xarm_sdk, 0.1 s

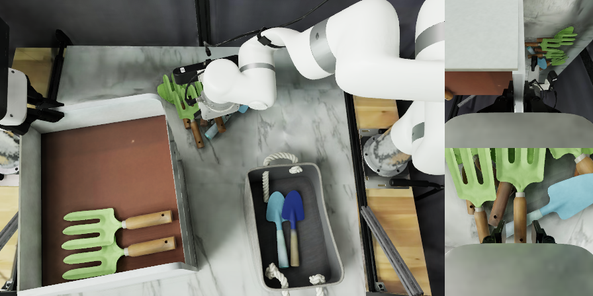R 103 -55 73, 15 5 -99, 31 -95 0, 38. L -40 244 395, 11 -63 -77, 98 18 0, 11. Camera -333 -72 1007, 34 0 -94, 1 -100 0
right.set_servo_cartesian([103.1, -54.5, 73.3, -179.9, -9.0, 17.9])
right.set_gripper_position(363)
left.set_servo_cartesian([-40.4, 244.5, 395.2, -180.0, 40.0, 100.2])
left.set_gripper_position(107)

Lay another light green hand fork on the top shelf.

right.set_servo_cartesian([104.2, -55.9, 56.7, -180.3, -8.8, 17.8])
right.set_gripper_position(364)
left.set_servo_cartesian([-40.4, 244.2, 395.5, -179.9, 40.0, 100.2])
left.set_gripper_position(0)
